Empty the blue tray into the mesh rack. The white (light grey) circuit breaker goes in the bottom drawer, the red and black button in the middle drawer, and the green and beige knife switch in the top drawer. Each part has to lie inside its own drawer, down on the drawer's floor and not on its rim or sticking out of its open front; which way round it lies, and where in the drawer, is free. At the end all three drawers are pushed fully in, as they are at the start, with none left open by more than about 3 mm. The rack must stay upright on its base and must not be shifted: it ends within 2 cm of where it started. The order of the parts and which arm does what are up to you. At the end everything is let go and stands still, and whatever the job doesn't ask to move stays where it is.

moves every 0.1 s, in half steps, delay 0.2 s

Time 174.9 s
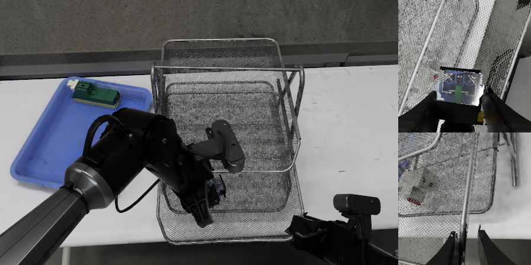C555 R543659310454559566585551514016 L502642317536593512536498407037

R502506494494504504500 L498496500
R502506494494504504500
R502506494494504504500
R502506492494504504500
R502506494494502502500
R502506494494502502500
R502506494494502502500
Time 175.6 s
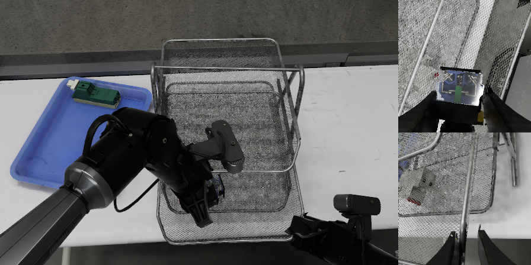C555 R543659310453559566585551514016 L502642317535593512536499407037

R502506496494504502500
R502506496494504502500
R502506496
R502506496
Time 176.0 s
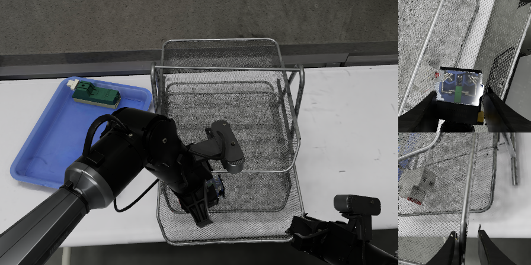C555 R543659310453559566585551514016 L502642317535593512536499407037

R502506496
R502506496
R502506496
R502506496
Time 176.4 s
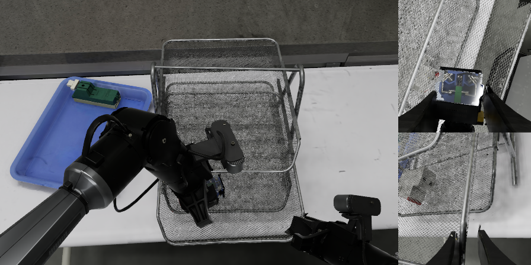C555 R543659310454559566585551514016 L502642317535593513536499407037

R502506496
R502506496 L498528494
R502506496 L499554488498502502500
R502506496 L501572486498504502500
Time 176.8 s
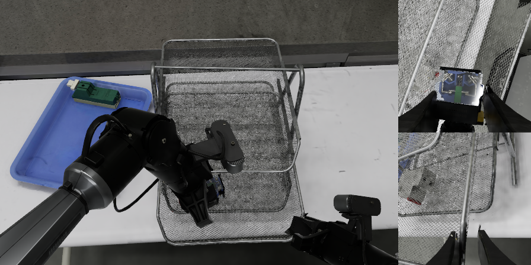C555 R543659310454559566585551514016 L501642316535593512536499407037

R502506496 L505574488498506502500
R502506496 L506564492
R502506496 L508554496
R502504498 L508548498
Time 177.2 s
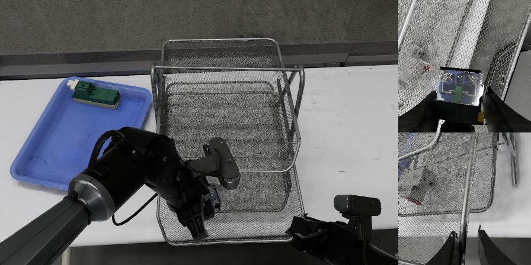C555 R543659310454559566585551514016 L500652314534594511535498406037

R500504498 L508546500
R500504498 L506534500
R500504498 L506524500
R502504498 L504516498498502500519
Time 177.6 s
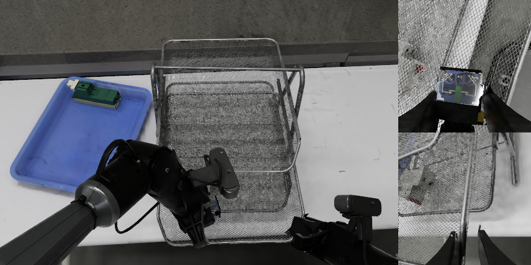C555 R543659310454560565585551513016 L501657314534593511535499406037

R500504498 L504516498498500500519
R500504498 L504516498498500500512
R500504498 L504514498
R500504498 L504516496
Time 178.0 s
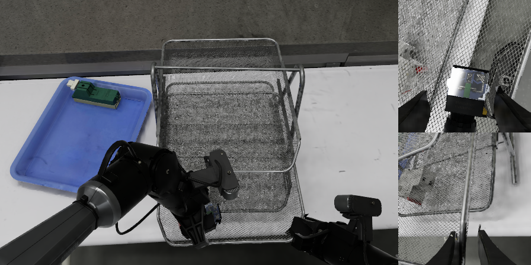C555 R543659310454560565585551513017 L501657314534593511534499406055

R500504498 L504516496
R500504500 L504516498
R500504500 L500486498
R500504500 L498456498
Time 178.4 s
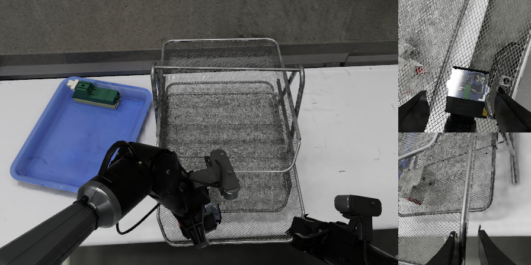C555 R543659310454560565585552513017 L501657314534593511534499406055

R500506498 L498452498
R501504514502502502500 L476446497500494498500
R501502528506504502500 L454446498502486498500
R500500538508506502500 L442446499502482498500
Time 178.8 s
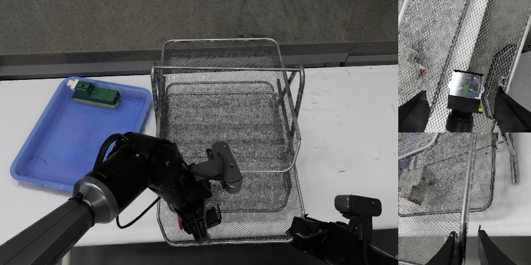C555 R543659310454560566585552513017 L501650313535593511534499406055

R500502544508506502500 L428466499504478498500
R500502546510504500500 L418486498504474496500
R500502546510504500500 L408504498504470496500
R501502534508502498500 L432512501502478496500
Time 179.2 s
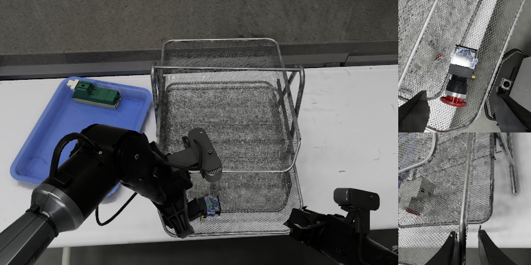C555 R543659315455557569584553511017 L491641313536591519544501410055

R501500534508502498500 L436512505504478494500
R500502536508502498500 L432512505506476494500
R500500544510504498500 L420510505506472492500
R499502534508502496500 L442510507504480494500
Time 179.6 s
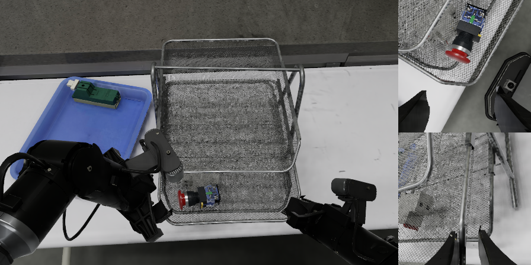C555 R543659321456554572584554510017 L478641312534590526557502418055

R499502532508500496500 L443506524504480494500
R499502532508500496500 L440502537504476494500
R498502536508500496500 L430500549506472492500
R499502526506500494500 L450504538504480494500
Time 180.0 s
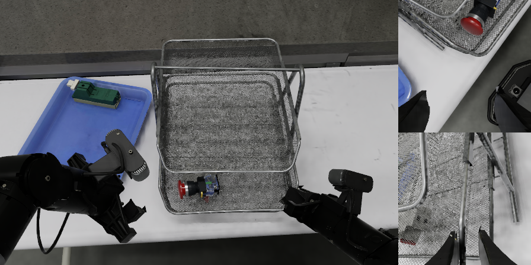C555 R543659326458552574584554509017 L467640313533588534567504426055

R499502522506498494500 L466498555504484494506
R497502520506498494500 L475494573504486494506
R497502524506498494500 L472490591504484494500
R497502518504498494500 L479498573502486496500
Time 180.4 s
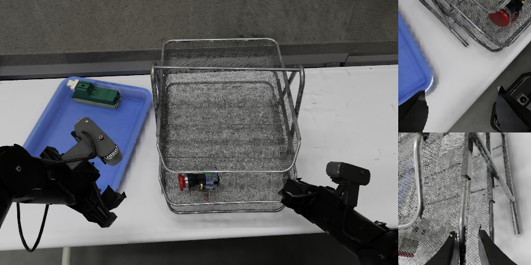C555 R542659330459551576584554509017 L459638319531587540574505433060

R497502516504498494500 L479500575502486496500
R497502514504496494500 L478502583500486494500
R497502518506496494500 L474500595502484494500
R497502514504496494500 L477504575502486496500
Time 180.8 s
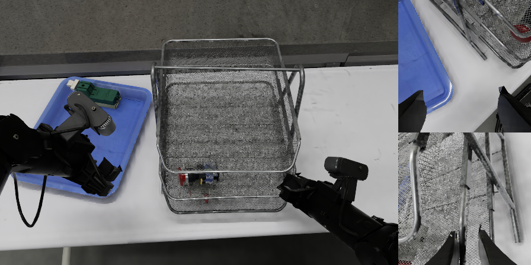C555 R542659332460551576584554508017 L456636329529586542577505437061

R498502508504496494500 L477504575502486496507
R498502504504496494500 L472504583504486496507
R498502504504496494500 L466504595504484496500
R498502504504496494500 L471506573504488496500
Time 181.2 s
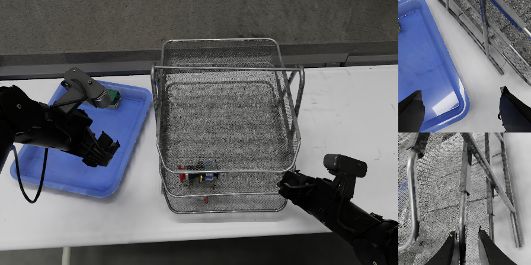C555 R542659333460550577584554508017 L453635342528585545581504442067

R498502504504496494519 L469508573504486496500
R498502504504496494519 L467508577506486496500
R498498504506496494512 L462506588506484496500
R496488506510494496500 L469506571506486496500
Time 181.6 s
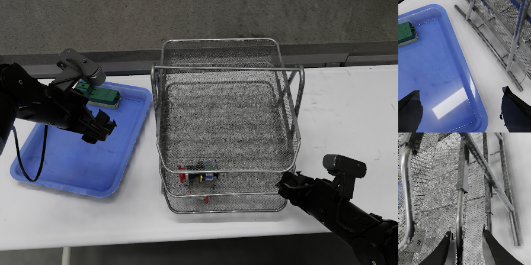C555 R543661333461553576584553506034 L449636353526584547585503447067

R496484506510494496500 L465506571508486496508
R496484506510494496500 L461508574508486498508
R494482506512492495500 L452508586510484498505
R494482506512492495500 L461504566508486498500
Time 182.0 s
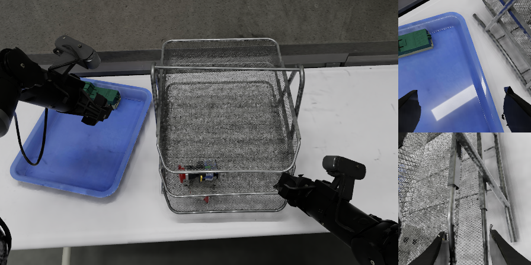C555 R543662333462553576584554504036 L444639364525584549588502452074

R494478496512492495500 L459508564510486498505
R495476486510490496500 L455508568510484496500
R495472476510490496500 L449508578512482497500
R491470482512490497500 L457502562512486499500
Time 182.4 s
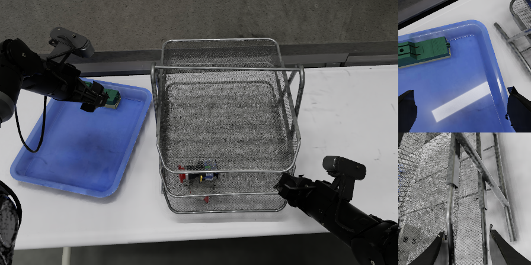C555 R543662332462554575584554504036 L440643373523583550590501457078

R491468476512488497500 L455504558512486499500
R491464470510488496500 L451504564514484499500
R492462462508488496500 L445508572516482499500
R491468472508488496500 L454500556514486499500
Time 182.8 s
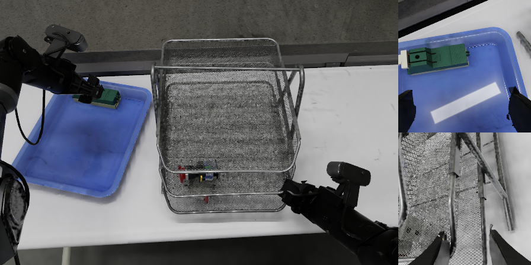C555 R544660328461554574584555505036 L433649384521583553593500463079

R493472472508488496500 L452500554514486499508
R493472472506488494500 L452496552516486501508
R493472472506488494500 L452496550516486501505
R493476476506488494500 L454494542514486501500
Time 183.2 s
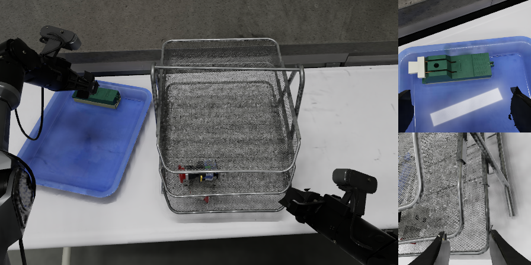C555 R544658322459556572583555505036 L427656392518581555595499469086

R495478482508488494500 L460484536516488501500
R494482492510490494500 L467476531516490501500
R492484498512490495500 L469470527516492501500
R492484502512490495500 L473466527516492501500
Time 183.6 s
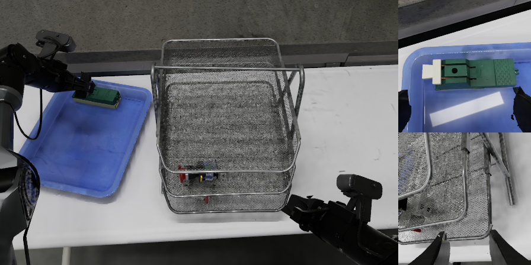C555 R544656318458557570583555505036 L422662396516581556597499474087

R492484502512492495500 L475466525516492501500
R492482504512492495500 L477464521516492501500
R492482504512492495500 L477464519514492503500
R492482504512492495500 L477462521516492503500
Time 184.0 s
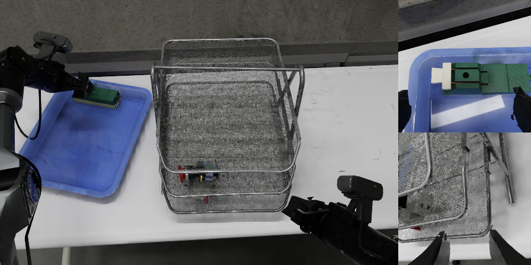C555 R544657318458558570583555505036 L420665398515581557597498476087

R492482504512490495500 L477458519516494503500
R492482506514490495500 L479456515516494503500
R492482506512492495500 L481450515516496503500
R492482506514492495500 L485450515516496503500
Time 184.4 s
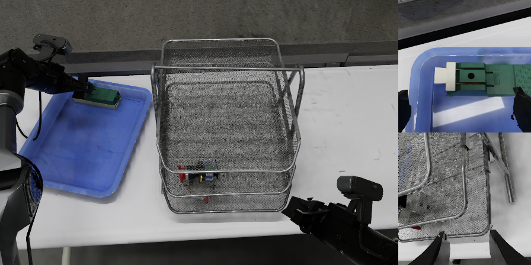C555 R544657318457558569583555505036 L419666399515581557597498478087

R492482506514492495500 L487450513516496503500
R494482506512492495500 L487450511514496503500
R492482506512492495500 L487450511514496503500
R492482506514492497500 L487450511514496503500
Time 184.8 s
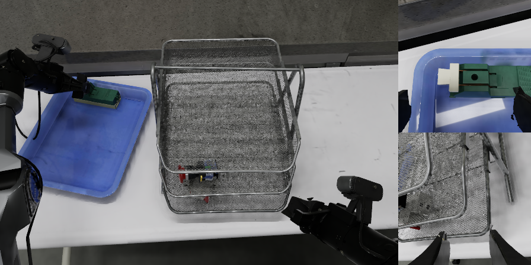C555 R544657318458558570583555505036 L418666399514580558598498478087

R492480506514490495500 L490452510514496503500
R492480506514492497500 L490452510514496503500
R492480506514490495500 L490452510514496503500
R492480506514490495500 L487448511514496503500
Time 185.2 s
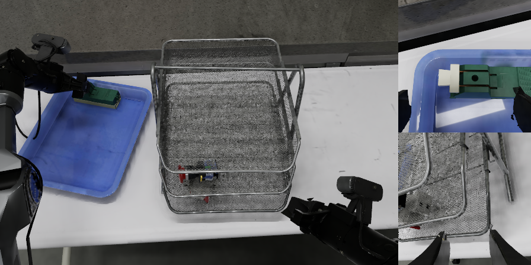C555 R544657318458558569583555505036 L418666399514580558598498478087

R492480506514492497500 L487448511514496503500
R492480506514492497500 L489448512516498503500
R492480506512492497500 L490450510514498503500
R492480506514492497500 L490452510514498503500
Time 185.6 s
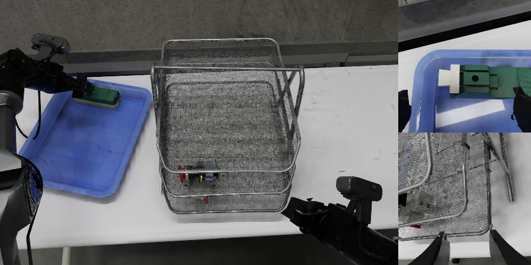C555 R544657318457558569583555505036 L418666400514580558598498479087

R492480506514492497500 L490450510514498503500
R492480506514492495500 L488450509514498503500
R492480506514492495500 L490450510514498503500
R494480506514492495500 L490450510514498503500
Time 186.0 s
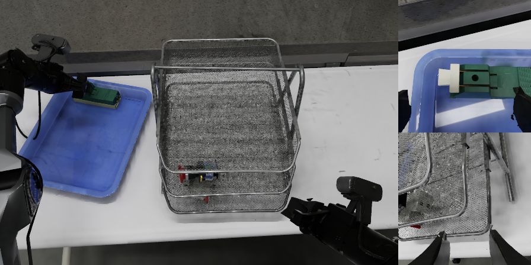C555 R544657317457558569583555505036 L418666400514580558598498479087

R494480508514492497500 L490450510514498503500
R492480506514492495500 L490450510514498503500
R492480506514490495500 L490450510514498503500
R492482506514490495500 L490452510514498503500
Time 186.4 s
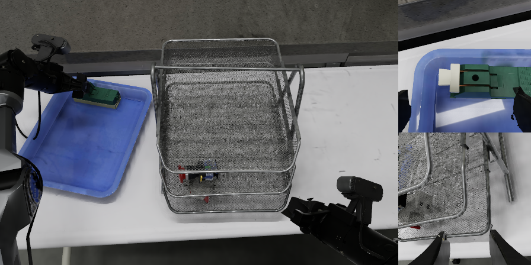C555 R544657318458558569583555505036 L418666400514580558598498479087

R492482506512492497500 L494460508512498503500
R492480506512492497500 L498476506508498502500
R492482506514492495500 L502490504
R492482506514492495500 L502496502
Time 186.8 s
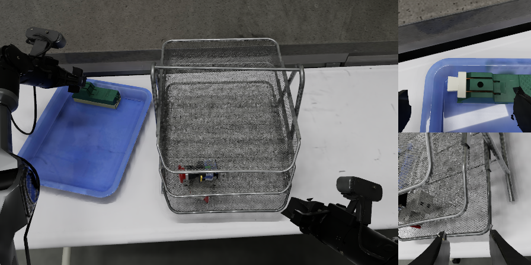C555 R544657317457558569583555505036 L417661401513577562598500480087

R492480506514492495500 L502494502
R494480508514492497500 L500494502
R494482508514492495500 L502492502
R492480506514490495500 L502492502
